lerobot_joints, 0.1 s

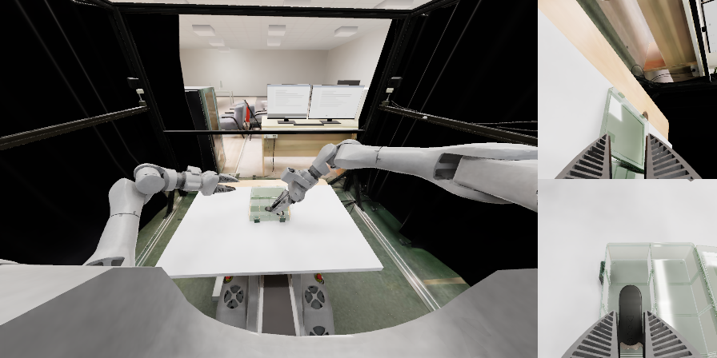R joints -9 -46 -90 -90 41 -23 52, 272 2 48, -2 62 -78, 100 3 0, 27. L joints 70 22 -18 -88 -133 67 61, 359 195 125, 60 -63 -50, 23 -47 86, 36. Base. Camera -238 27 548, 84 0 -55, 0 -100 0
{"right_j1.pos": -9.5, "right_j2.pos": -46.4, "right_j3.pos": -90.4, "right_j4.pos": -89.6, "right_j5.pos": 40.6, "right_j6.pos": -23.5, "right_j7.pos": 51.7, "right_grip.pos": 22, "left_j1.pos": 69.7, "left_j2.pos": 22.2, "left_j3.pos": -18.4, "left_j4.pos": -88.1, "left_j5.pos": -132.8, "left_j6.pos": 67.3, "left_j7.pos": 61.5, "left_grip.pos": 30, "forward.pos": 0.0, "left.pos": 0.0, "turn_left.pos": 0.0}

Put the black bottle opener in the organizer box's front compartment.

{"right_j1.pos": -9.5, "right_j2.pos": -46.4, "right_j3.pos": -90.6, "right_j4.pos": -89.5, "right_j5.pos": 40.4, "right_j6.pos": -23.4, "right_j7.pos": 51.7, "right_grip.pos": 17, "left_j1.pos": 69.7, "left_j2.pos": 22.2, "left_j3.pos": -18.4, "left_j4.pos": -88.1, "left_j5.pos": -132.8, "left_j6.pos": 67.3, "left_j7.pos": 61.5, "left_grip.pos": 31, "forward.pos": -0.2, "left.pos": 0.0, "turn_left.pos": 0.0}
